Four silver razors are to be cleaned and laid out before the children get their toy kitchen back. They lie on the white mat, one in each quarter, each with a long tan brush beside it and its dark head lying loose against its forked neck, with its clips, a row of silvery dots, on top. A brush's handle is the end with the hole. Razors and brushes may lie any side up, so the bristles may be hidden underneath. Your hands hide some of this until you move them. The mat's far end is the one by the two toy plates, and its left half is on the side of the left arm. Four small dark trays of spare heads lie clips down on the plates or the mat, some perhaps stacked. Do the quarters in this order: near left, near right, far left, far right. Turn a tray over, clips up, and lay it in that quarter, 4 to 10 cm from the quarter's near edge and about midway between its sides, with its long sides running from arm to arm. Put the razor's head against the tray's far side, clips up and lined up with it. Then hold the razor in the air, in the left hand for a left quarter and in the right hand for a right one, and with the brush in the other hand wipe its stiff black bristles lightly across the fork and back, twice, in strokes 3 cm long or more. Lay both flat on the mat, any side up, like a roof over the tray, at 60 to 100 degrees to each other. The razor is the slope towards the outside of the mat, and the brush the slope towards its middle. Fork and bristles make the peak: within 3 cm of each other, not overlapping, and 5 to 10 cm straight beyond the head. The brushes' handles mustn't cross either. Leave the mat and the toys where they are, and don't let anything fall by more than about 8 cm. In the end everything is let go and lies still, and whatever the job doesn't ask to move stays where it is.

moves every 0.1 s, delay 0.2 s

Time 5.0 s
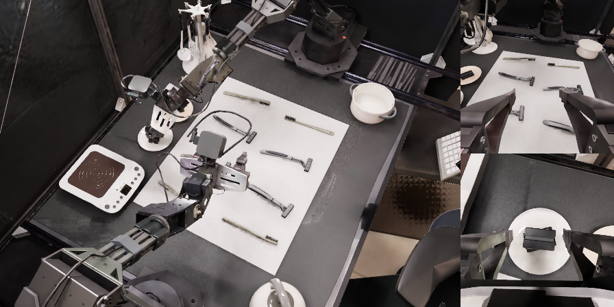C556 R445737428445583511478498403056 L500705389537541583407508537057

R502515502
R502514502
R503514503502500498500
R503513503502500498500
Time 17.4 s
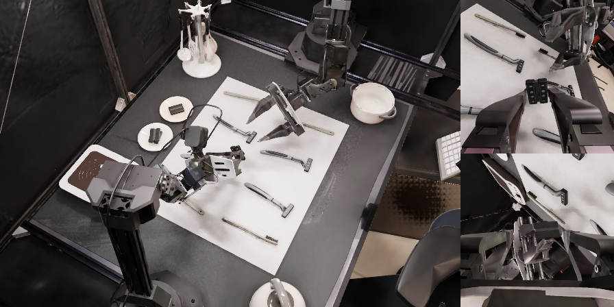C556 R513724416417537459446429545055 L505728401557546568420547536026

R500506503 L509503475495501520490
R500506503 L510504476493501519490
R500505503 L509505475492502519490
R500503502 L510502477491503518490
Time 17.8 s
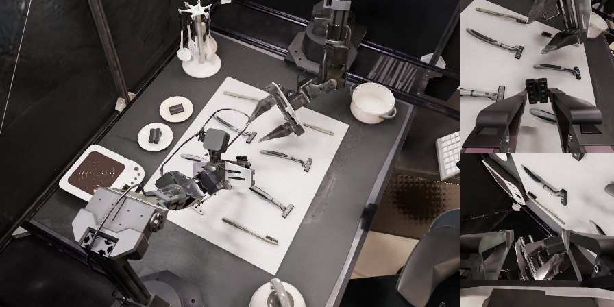C556 R513724416417538459446429544055 L507729392544563564410528534026

R500502502 L511502477489503517490
R500502502 L511502477488503516490
L511504476485504516490
L512504477484504515490
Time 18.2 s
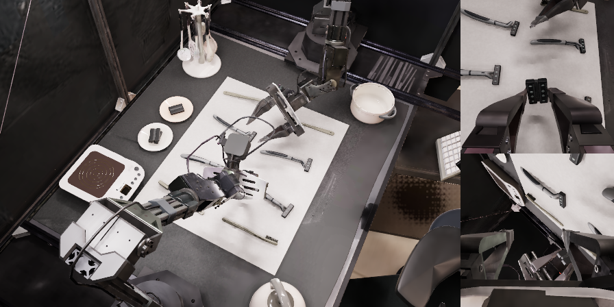C556 R513725416417538459446428544055 L510731383531579553407512535026

L513503479483504514490
L513503480482504514490
L513504483483504512490
L512506484483504511490
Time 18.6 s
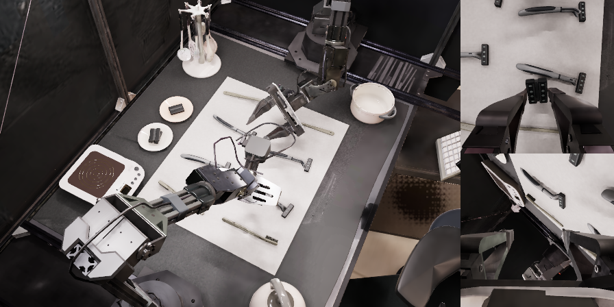C556 R513725416417538459446428544055 L514733375517593533408503539026

L512507486483504510490
L511507486483503510490
L511507487482503509490
L511508487482504509490
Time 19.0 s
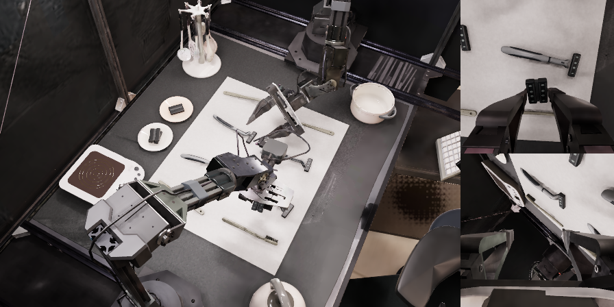C556 R513725416417538459446428544055 L517735369505599512410500543026

L510508490483504507490
L510508492485503506490
L510508496489503504490
L509508500492502503490
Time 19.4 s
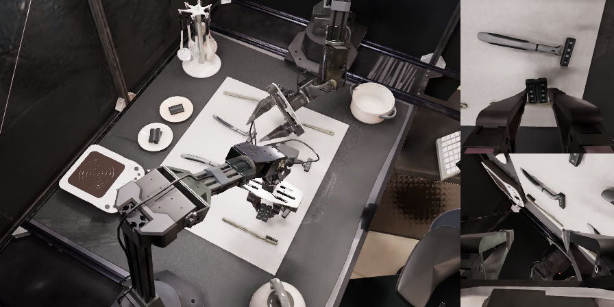C556 R513725416417538459446428544055 L520739365496600491412501547026

L506509502495501503490
L504508503496501502490
L503506502
L502505501498500501490
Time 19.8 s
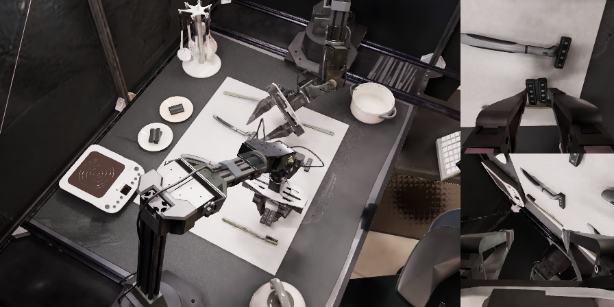C556 R513725416417538459446428544055 L522743364492598483413501549026

L502505502499500501490
L502506502499500502490
L501507502
L501504503499500501490
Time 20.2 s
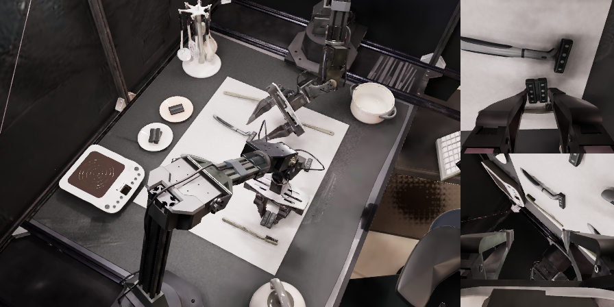C556 R513725416417538459446428544055 L522745364490598481413501549026

L501501503
L502500502
L502500502
L501501502
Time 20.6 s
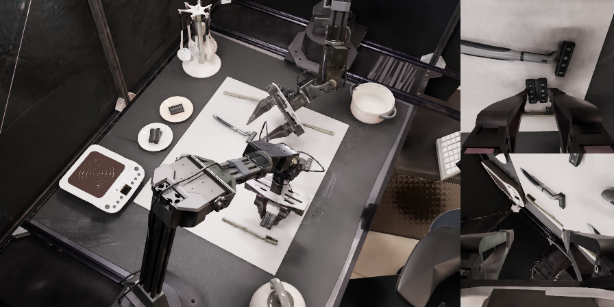C556 R513725416417538459446428544055 L522746364489597480413501550026

L502500501
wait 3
L500500501500500500515
L500500501500500500515
L500500501500500500512
hold
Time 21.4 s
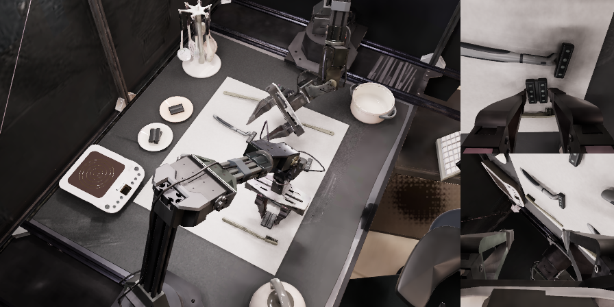C556 R513725416417538459446428544055 L523747365489597480413501550037

L500498500
hold
L500498500
L500489500502501498500
L499479499504501496500
L502478500506496495500
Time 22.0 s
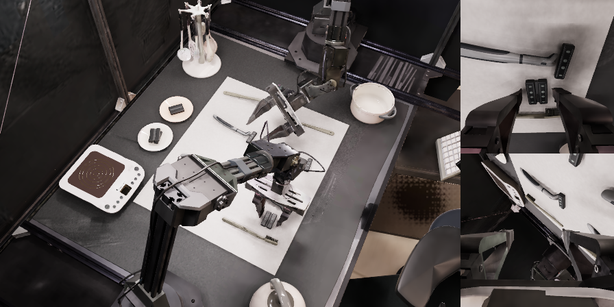C556 R513725416417538459446428544055 L523746365489597480413501550039

L502484500505490496500
L503493500504484498500
L504496501503480499500
L505498501502479499505
